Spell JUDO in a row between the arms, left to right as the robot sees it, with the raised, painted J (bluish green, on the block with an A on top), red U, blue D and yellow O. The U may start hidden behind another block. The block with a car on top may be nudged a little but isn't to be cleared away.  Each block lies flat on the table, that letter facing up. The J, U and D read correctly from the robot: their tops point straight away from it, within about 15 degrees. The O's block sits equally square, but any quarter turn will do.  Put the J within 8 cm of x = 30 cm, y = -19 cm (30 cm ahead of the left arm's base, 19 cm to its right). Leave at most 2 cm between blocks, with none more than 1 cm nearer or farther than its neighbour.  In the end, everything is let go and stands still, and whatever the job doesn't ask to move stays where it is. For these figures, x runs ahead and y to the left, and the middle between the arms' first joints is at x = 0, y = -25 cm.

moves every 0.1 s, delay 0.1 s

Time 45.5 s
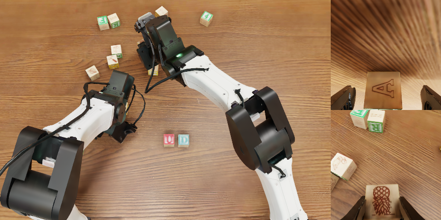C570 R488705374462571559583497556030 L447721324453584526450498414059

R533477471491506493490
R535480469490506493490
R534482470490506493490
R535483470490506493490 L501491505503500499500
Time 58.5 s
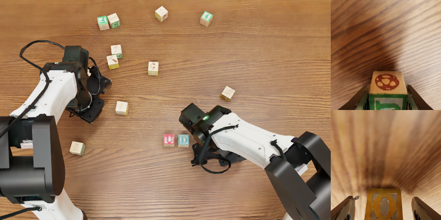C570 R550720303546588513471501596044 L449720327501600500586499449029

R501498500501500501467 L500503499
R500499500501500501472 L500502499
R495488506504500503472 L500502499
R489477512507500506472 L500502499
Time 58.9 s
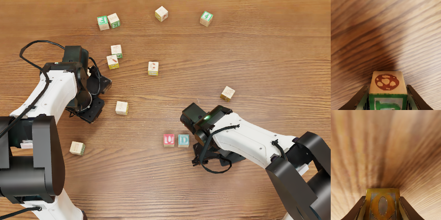C570 R550720303546588514471501596029 L449720327501600500586499449029

R489468512506500506490 L500502499
R490463510505500506490 L500503499
R489465507501501510490 L500502499
R487468506499501514490 L500502499
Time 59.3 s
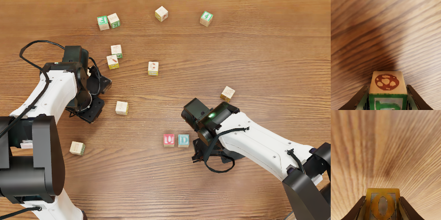C570 R549711304543589517471495596029 L449720327501600500586499449029

R481478508497502520490 L500503499
R476486509497501525490 L500502499
R478495501493501526490 L500502499
R480500494491501526490 L500502499
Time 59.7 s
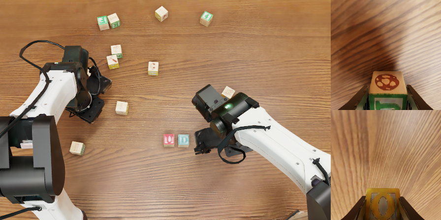C570 R547706306528595514475493597029 L449720327501600500586499449029

R478501492490500527490 L500502499
R477501493491500528490 L500502499
R475500494491500528490 L500502499
R474498494492500529490 L500502499
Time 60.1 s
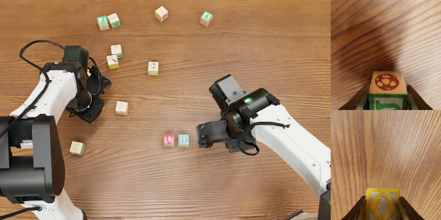C570 R544706307505600509481493598029 L449720327501600500586499449029

R474497494492500529490 L500502499
R474497494492500530490 L500502499
R474500494491501529490 L500502499
R474504492490501529490 L500502499
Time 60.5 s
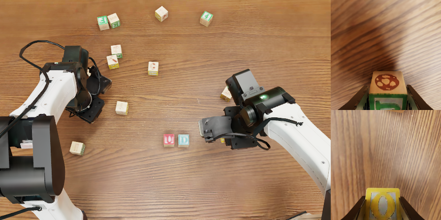C570 R540706307479598504486493599029 L449720327501600500586499449029

R473503492491501530490 L500502499
R474501492491501530490 L500502499
R474499492491501530490 L500502499
R474498493492501531490 L500502499
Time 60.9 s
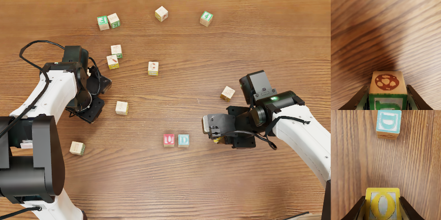C570 R536708308455589502491493599029 L449720327501600500586499449029

R474498493492501531490 L500502499
R475497493492501531490 L500502499
R475495493492501532490 L500502499
R476494493492501532490 L500502499
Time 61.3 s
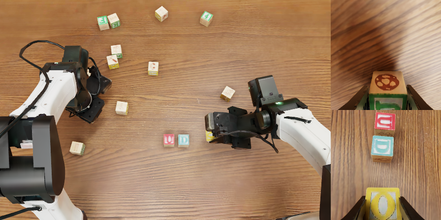C570 R531709309433574503495491600029 L449720327501600500586499449029

R478499492492501529490 L500502499
R479504491491501526490 L500502499
R483508489490501519490 L500502499
R487509488489500513490 L500502499
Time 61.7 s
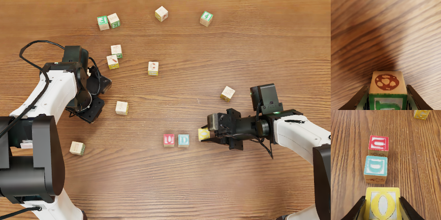C570 R526711310417556506499488599029 L449720327501600500586499449029

R490508490490500509490 L500502499
R491507492491499507490 L500502499
R492504491492499506490 L500502499
R492504492493499505490 L500502499
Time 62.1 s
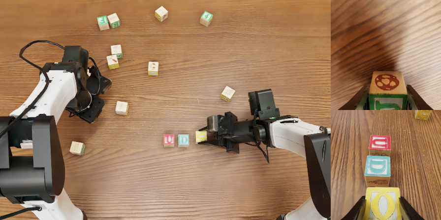C570 R525715309414551505501492600029 L449720327501600500586499449029

R492505492494498505490 L500502499
R492507492494498504490 L500502499
R493506492494498504490 L500502499
R493503492494498504490 L500502499
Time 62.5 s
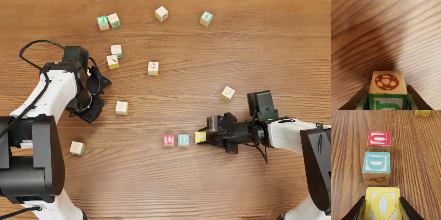C570 R524717309414551505502492600029 L449720327501600500586499449029

R492502492494498504490 L500502499
R493502492495498504490 L500502499
R493501492495498504490 L500502499
R493501491494498504490 L500502499
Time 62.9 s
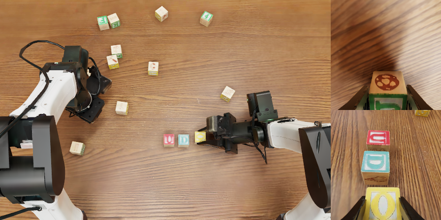C570 R524717309414550506502492600029 L449720327501600500586499449029

R493501491494498503490 L500502499
R493501491494498503490 L500502499
R494501493496498503490 L500502499
R497501495497499502490 L500503499
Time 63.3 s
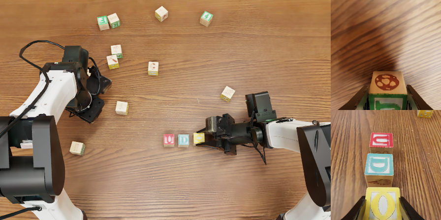C570 R523717308413548503501495600029 L449720327501600500586499449029

R499501497 L500502499
R499501498 L500502499
L500502499
L500502499
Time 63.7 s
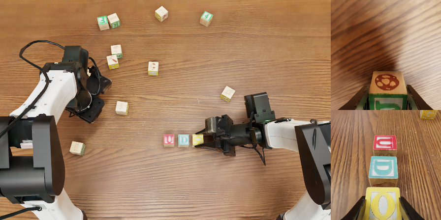C570 R522717307412547502500497600029 L449720327501600500586499449029

L500502499
L500502499
R501501501500500499531 L500489505503501501490
R501500501500500499531 L500475512506501501490
R501500501501500499525 L500475512506501501490
L501465513507501501490
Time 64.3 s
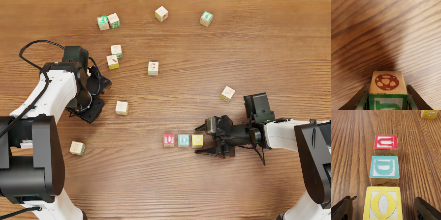C570 R522718307412547501500498600059 L449720326501600499586499449029

L502455513508502501490
R498488509505500501500 L509454505507507501490
R496477517509500502500 L517457498507512501490
R496470516509500502500 L527465494506519501490
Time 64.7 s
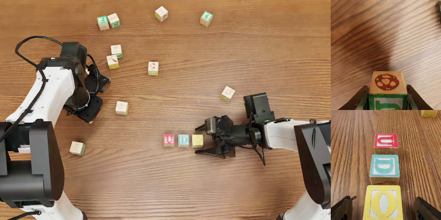C570 R522718307412548502500498600059 L449714324501600497585498448029

R496465516509500502500 L534471494506524501490
R497463513507500502500 L536477492505527500490
R498463511506500502500 L536481489505528500490
R504462514506502502500 L536484486504528500490
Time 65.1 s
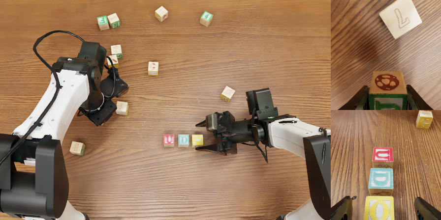C570 R522711308412547503501496600059 L460709321500600498571499430029

R510463517507505502500 L537486485503528500490
R520465523507509502500 L536487488504527500490
R531467529506513501500 L534488491505526500490
R527472528506511501500 L525488493506520499490
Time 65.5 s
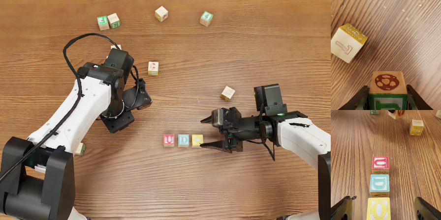C570 R526703309412548507506497600059 L472709316500600498549498413029

R530477528506512501500 L524493492504520500490
R534481527505513501500 L527498490502521500490
R531483524505512501500 L524498492502519500490
R531483525505512501500 L526500491502521500490
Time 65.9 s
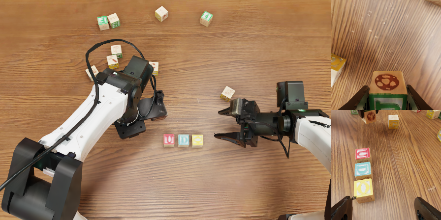C570 R536701315414548518520499598059 L480709312499600498531498405029

R533484526505513501500 L529502490502523500490
R526485522505510501500 L523501491501518500490
R518488516504507501500 L520504492501516500490
R511491512503504501500 L519507494502514500490
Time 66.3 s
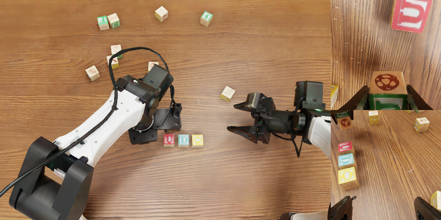C570 R545700319417549528531499595059 L488711308499600498512498401029

R510491511503504501500 L517506495502513500490
R507491510503503501500 L512508496501509500490
R506491510503502501500 L507509499502506500490
R505491510503502501500 L506510499501504500490
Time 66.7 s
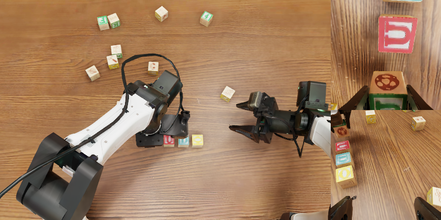C570 R546700319418549529533499594059 L492715307499600498503498400029

R505491510503502501500 L506508498501504501490
R506491510503502501500 L505504499501503500490
R504492508503502501500 L505502499502503500490
R502494506 L504503500502502500490
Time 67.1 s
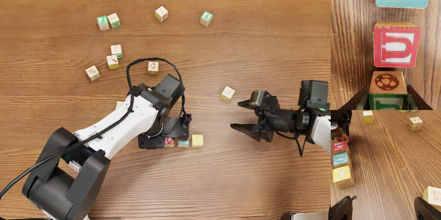C570 R547699320418548531534498594059 L493718307499600498502498400029

R500496503 L505504500502502500490
R500496502 L504504499
R500497502 L504502499
R501498501 L504501499
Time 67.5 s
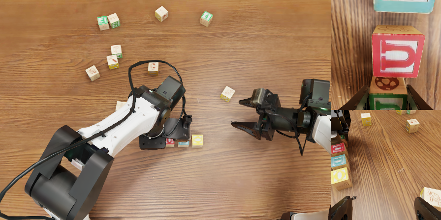C570 R547699321418547532535498594059 L493720307499600498501498400029

L503500499
L503501499
L503500499
L503500499
L503500499
L503500499
L503500499
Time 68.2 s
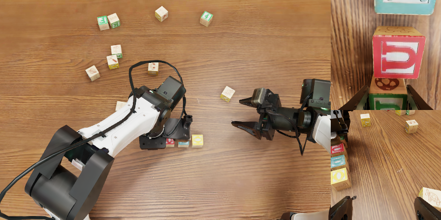C570 R548698321418547532535498593059 L494720307499600499501499400029

L503500499
L502500499
L502500498
L503500499501502500531
L502500499501501500531
L502500498500501500524
L501498500
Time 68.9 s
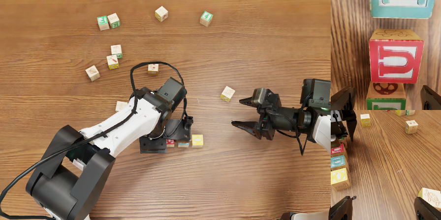C570 R548698321418547532535497593059 L494721307499600499500499400058

L505486506504501498500
L508474512507501496500
L508468512507500496500
L507461513507500496500
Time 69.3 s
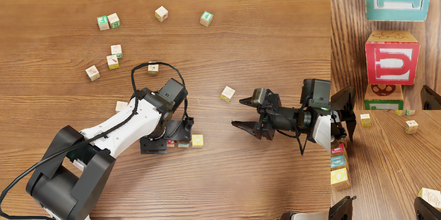C570 R548698321418547532535497594059 L494721306499600499499499400058

L507456513507500496500
L506455512507500496500
L498455515506500496500
L491456518506500496500
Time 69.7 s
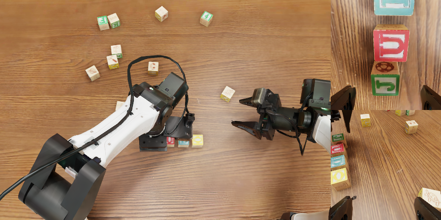C570 R548698321418547532535497594059 L494712306499600499499499400058

L482462521506501497500
L476468522505501497500
L479473519504501498500
L483476517504502498500
